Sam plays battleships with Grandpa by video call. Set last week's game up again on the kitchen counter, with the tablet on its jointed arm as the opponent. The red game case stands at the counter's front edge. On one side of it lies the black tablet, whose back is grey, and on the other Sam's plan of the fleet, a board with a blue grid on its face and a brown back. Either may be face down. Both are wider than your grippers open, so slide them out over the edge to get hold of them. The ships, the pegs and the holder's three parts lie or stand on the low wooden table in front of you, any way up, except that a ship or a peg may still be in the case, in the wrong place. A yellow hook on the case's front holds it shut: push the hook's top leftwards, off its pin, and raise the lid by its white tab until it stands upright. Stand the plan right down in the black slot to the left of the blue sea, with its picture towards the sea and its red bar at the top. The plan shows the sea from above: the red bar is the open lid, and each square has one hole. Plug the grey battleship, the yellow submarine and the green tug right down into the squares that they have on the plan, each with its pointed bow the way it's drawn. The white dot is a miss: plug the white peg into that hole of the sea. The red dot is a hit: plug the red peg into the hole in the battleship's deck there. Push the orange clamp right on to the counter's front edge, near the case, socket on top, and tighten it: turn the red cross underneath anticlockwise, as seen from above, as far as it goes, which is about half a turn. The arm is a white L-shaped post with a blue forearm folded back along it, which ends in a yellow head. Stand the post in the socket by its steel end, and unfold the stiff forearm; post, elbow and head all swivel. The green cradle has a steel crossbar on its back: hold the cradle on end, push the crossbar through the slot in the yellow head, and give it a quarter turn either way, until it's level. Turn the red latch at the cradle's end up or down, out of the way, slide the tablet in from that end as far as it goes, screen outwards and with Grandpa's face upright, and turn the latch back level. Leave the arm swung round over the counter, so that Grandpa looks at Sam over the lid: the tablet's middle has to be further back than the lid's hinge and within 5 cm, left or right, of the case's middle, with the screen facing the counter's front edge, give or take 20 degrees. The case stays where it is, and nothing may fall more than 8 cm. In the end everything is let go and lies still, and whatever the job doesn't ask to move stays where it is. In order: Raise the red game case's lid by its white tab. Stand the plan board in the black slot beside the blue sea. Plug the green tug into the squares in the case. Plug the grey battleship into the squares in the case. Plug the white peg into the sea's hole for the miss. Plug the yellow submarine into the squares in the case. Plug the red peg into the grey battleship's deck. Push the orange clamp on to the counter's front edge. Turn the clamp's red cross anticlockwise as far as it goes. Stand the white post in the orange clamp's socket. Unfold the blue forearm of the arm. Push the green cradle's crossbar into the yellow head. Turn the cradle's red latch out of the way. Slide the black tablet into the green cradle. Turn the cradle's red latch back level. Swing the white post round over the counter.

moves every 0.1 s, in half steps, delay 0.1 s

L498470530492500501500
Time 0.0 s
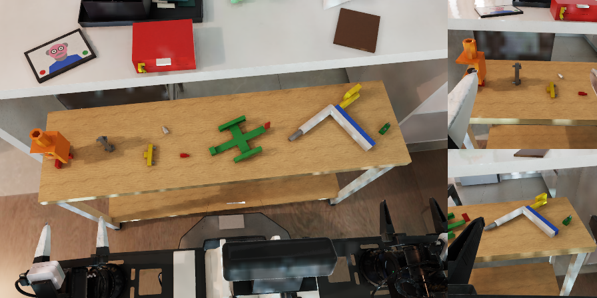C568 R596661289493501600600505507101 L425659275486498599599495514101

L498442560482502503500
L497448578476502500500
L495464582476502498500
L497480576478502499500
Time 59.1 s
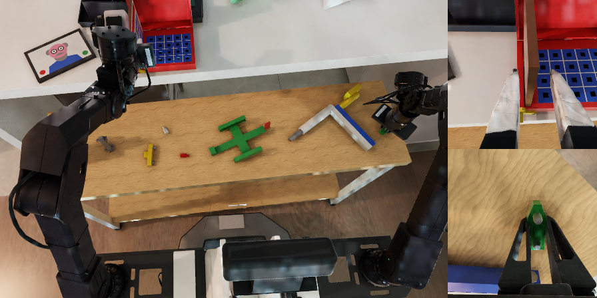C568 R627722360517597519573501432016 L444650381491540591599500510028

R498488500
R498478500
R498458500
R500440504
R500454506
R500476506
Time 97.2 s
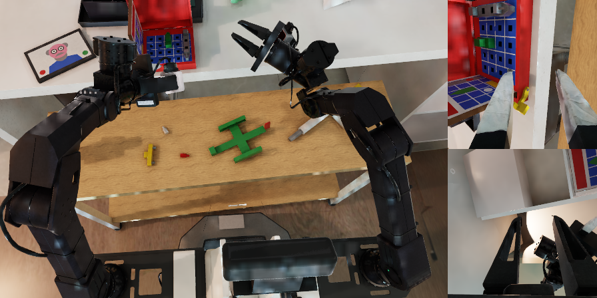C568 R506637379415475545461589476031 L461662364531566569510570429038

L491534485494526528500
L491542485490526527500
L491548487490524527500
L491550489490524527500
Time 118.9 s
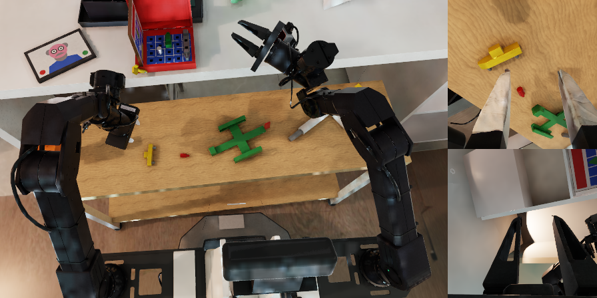C568 R506637379415475545461589476031 L437703342513597520527477593042

L491538485482478475500
L493534484482480477500
L495528484483482481500
L497522488485486485500
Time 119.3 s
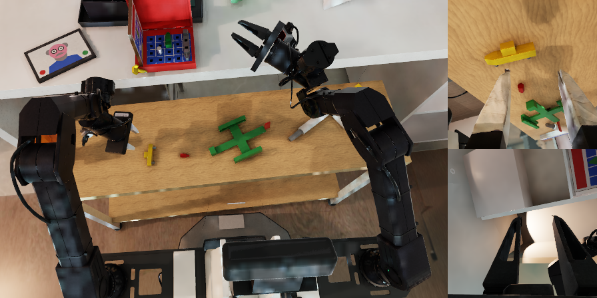C568 R506637379415475545461589476031 L436709339527596510510486599042

L498512496492492493500
L498510496494494496500
L500508494492494493500
L501510492491492491500
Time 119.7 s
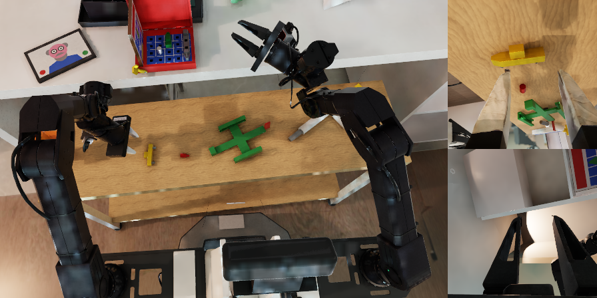C568 R506637379415475545461589476031 L436712337532594506504493600042

L501512492491490491500
L501512492493490491500
L500508494494494494500
L498504498
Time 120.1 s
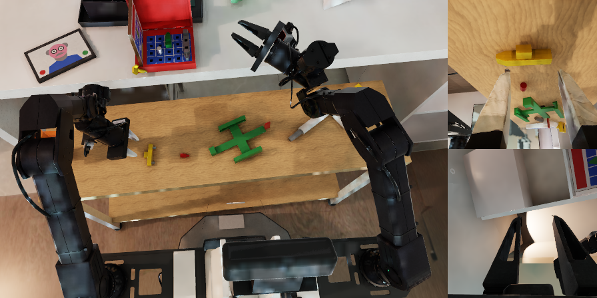C568 R506637379415475545461589476031 L437714335537593503498498600042

hold
hold
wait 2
L508516499
L516532495502496500500
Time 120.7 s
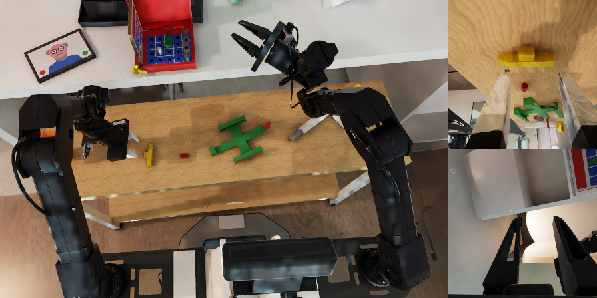C568 R506637379415475545461589476031 L437714335538592502497499600042

L519538491
L519536489
L514530497
L514528499
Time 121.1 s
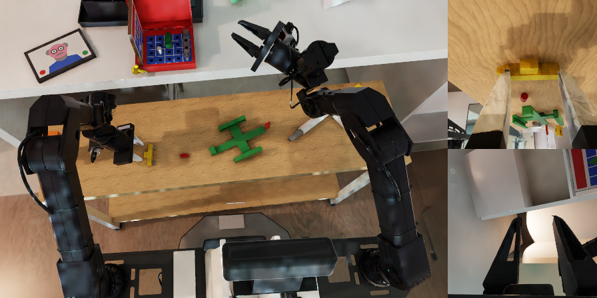C568 R506637379415475545461589476031 L439721334538592504495498600042

L510518499500500498460
L506508498500500498460
L502502498500500500472
L500500500500500500483
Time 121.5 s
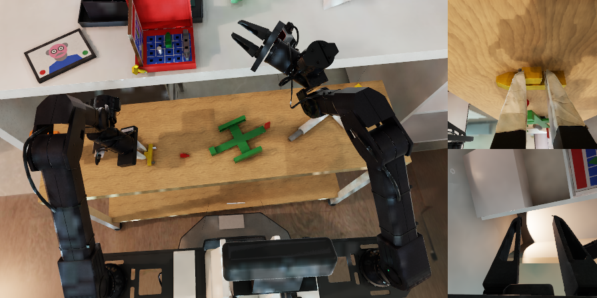C568 R506637379415475545461589476031 L441723334539592503495498600018

L500500500500500500483
L500500500500500500483
L500488500
L500478500
L500458500
L500440506
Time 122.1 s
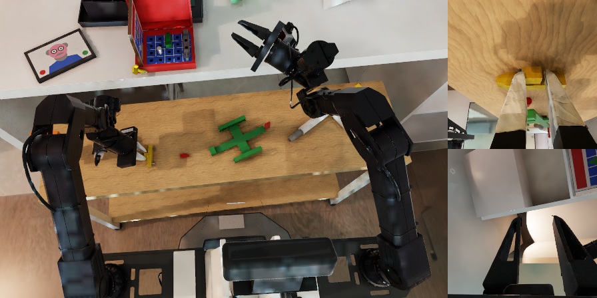C568 R506637379415475545461589476031 L441722333539592502495500600018

L500456506
L500478506
L500494502
hold
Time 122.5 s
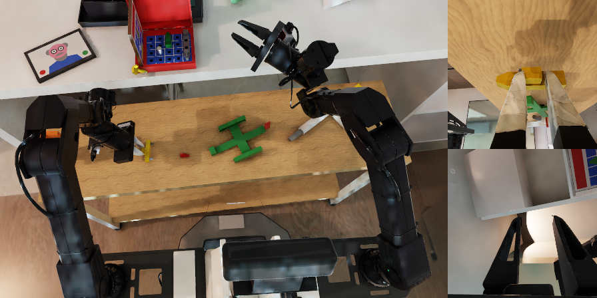C568 R506637379415475545461589476031 L441715334539592503495499600018

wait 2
L493482508507510511490
L489464515517520519490
L493452522521524521490
L495448522523524522490
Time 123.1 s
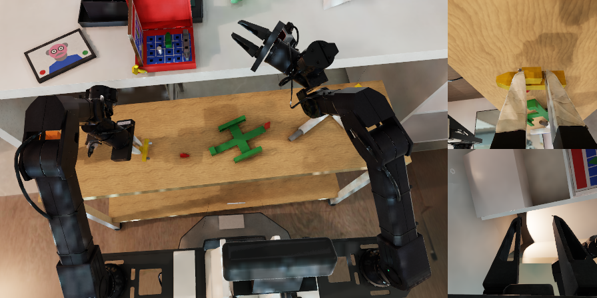C568 R506637379415475545461589476031 L439712335531595505503494600018

L497452518521524521490
L499452518521524521490
L503454518521526521490
L505454518521526521490
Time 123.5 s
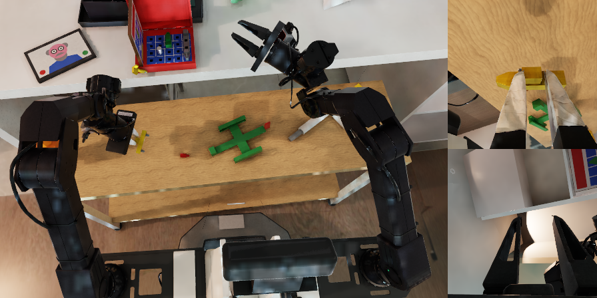C568 R506637379415475545461589476031 L438704338518597514522483596018

L507454518519526521490
L509454519519526521490
L511456519520526523490
L513458519520526523490
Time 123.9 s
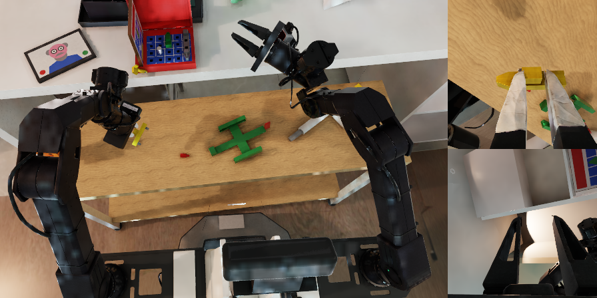C568 R506637379415475545461589476031 L438696342505597523542477588018

L517458521519526521490
L517460519519526521490
L520460523519526521490
L522458524521526521490
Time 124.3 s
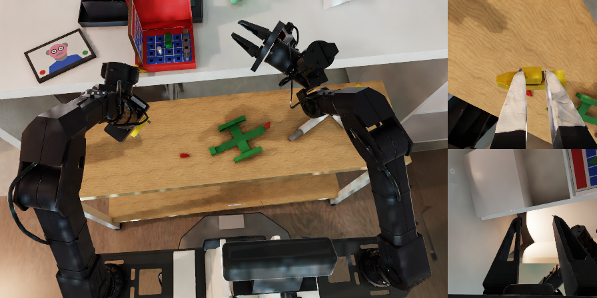C568 R506637379415475545461589476031 L441689346495594535561475575018

L524460526521526521490
L524460528521526519490
L528462528521526519490
L528462530521524521490
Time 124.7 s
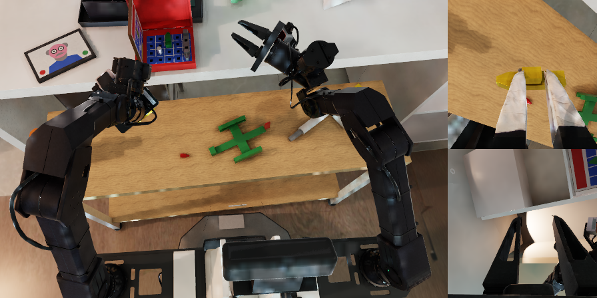C568 R506637379415475545461589476031 L445681351489587548577477559018

L532460532523524522490
L532462534523524520490
L531460540525524518490
L531462542525522520490
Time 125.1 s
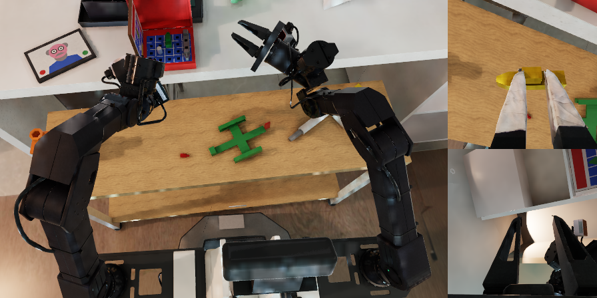C568 R506637379415475545461589476031 L450674357486577562589482542018

L529462546525522520490
L531464550525522518490
L524464560529518518490
L518468559527516516490
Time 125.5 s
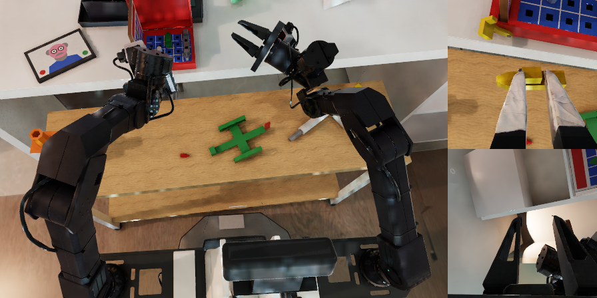C568 R506637379415475545461589476031 L455666367487563577596489525018

L511480539517510509490
L504484534516508507490
L500484536515508509490
L495482538516506507490
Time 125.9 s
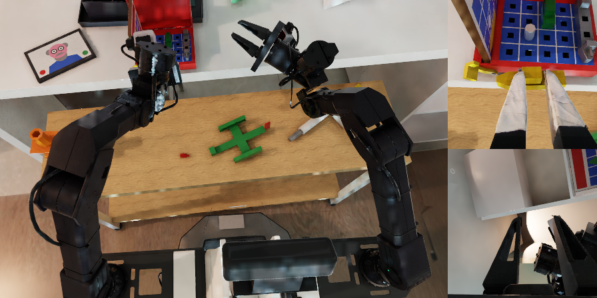C568 R506637379415475545461589476031 L458662375489552585599494516018

L496486532512504507490
L496490524510502505490
L497498518508502503490
L495504516508502503490
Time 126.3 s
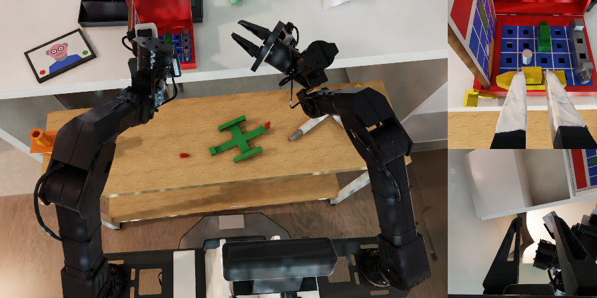C568 R506637379415475545461589476031 L458660380490544589599497513018

L495508514506502502490
L495512512504502502490
L495512512504502502490
L495510512504500502490
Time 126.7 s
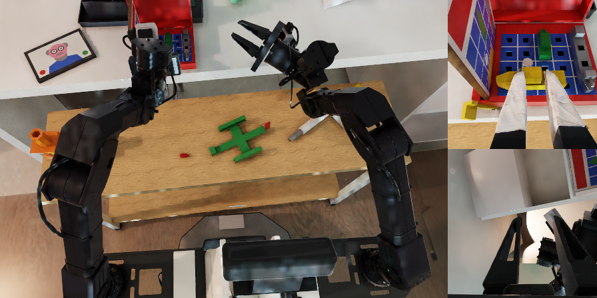C568 R506637379415475545461589476031 L457661383490541591599498511018

L498506506
hold
hold
hold
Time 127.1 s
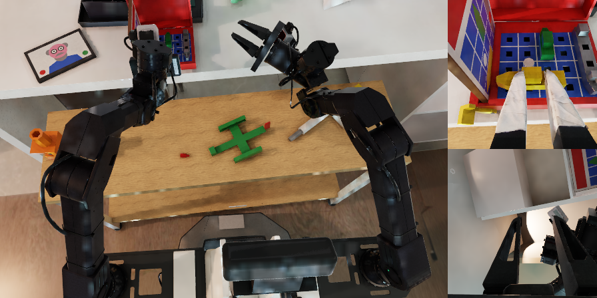C568 R506637379415475545461589476031 L457663384490540591599499511018

hold
hold
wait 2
L498504500502500502490
L498510498
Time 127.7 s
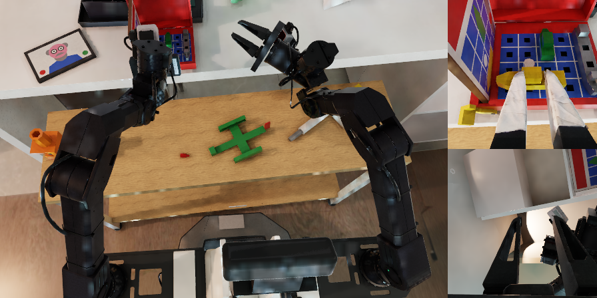C568 R506637379415475545461589476031 L457662384490540591599499511018

L500516498
L500518500
L500510500
L500506500
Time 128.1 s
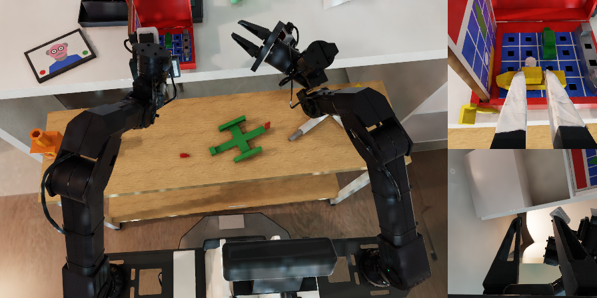C568 R506637379415475545461589476031 L456663384490538592599500511018

L500504500
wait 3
L502502500
L504502500
L504502500
L504502500
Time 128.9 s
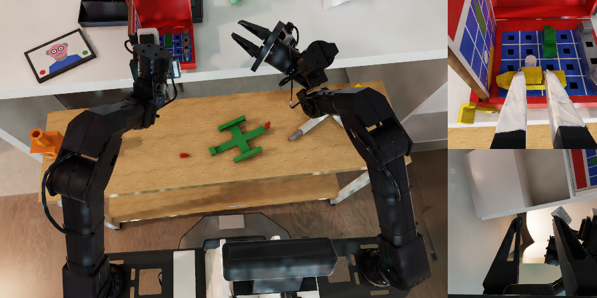C568 R506637379415475545461589476031 L456664384490539592599500511018

hold
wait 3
L500504500
L500510500
L500514500
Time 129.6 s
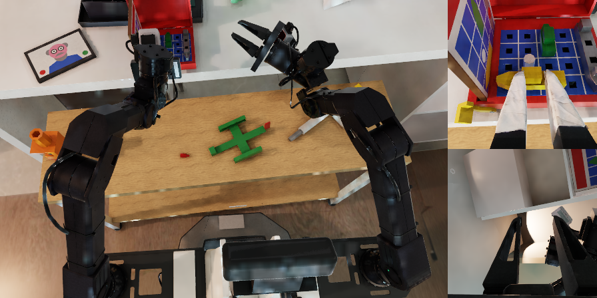C568 R506637379415475545461589476031 L457664384490538592599500511018

L500518500
L500516500498502500514
L500514500496502500514
L500514498496502500512
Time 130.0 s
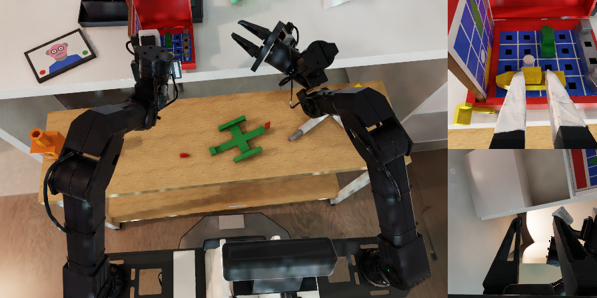C568 R506637379415475545461589476031 L457665384490538592599499511024

L498508498
L498504500
L498504500
L498504500
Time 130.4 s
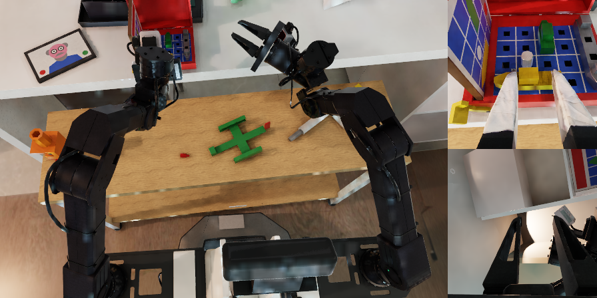C568 R506637379415475545461589476031 L457666384491539592599499510031

L501488484
L502474466
L503460456
L509448456
L506466472
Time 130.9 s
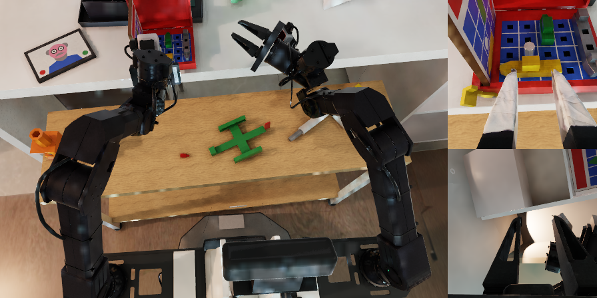C568 R506637379415475545461589476031 L457663378490540591599500510031

L505486488
hold
hold
hold
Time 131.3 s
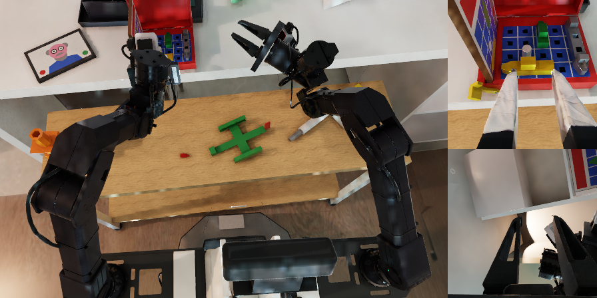C568 R506637379415475545461589476031 L458659376491538592599499510031

L503518488491490491507
L504534476483480483507
L508540472479478481505
L510536475479478479500
L508536474479478479500
